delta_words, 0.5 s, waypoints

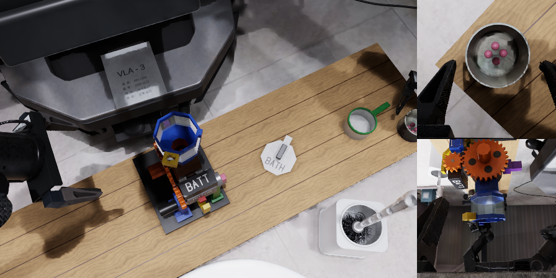R -180 534 170, 57 79 23, -40 2 92, 100. L 422 725 320, -14 87 -47, -95 2 32, 80. Camera 912, 0 94 35, 100 0 0

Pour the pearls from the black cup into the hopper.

R open 1 L left 3 down 17 near 9 tipaway 0 close 1
